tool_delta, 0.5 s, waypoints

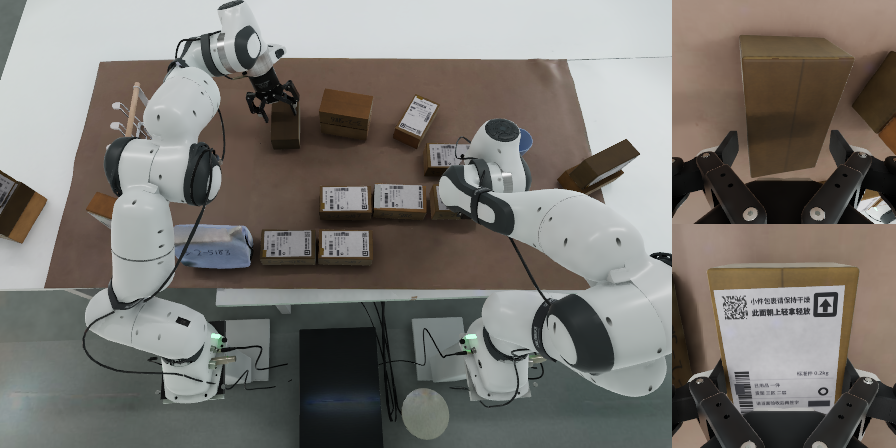R 331 1080 496, 0 100 0, -2 0 -100, 85. L -178 1075 777, 26 91 -31, 96 -24 12, 88. Camera 1135, -1 93 37, 100 1 0

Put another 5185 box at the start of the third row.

R495493527500500501459 L505518516504502501501
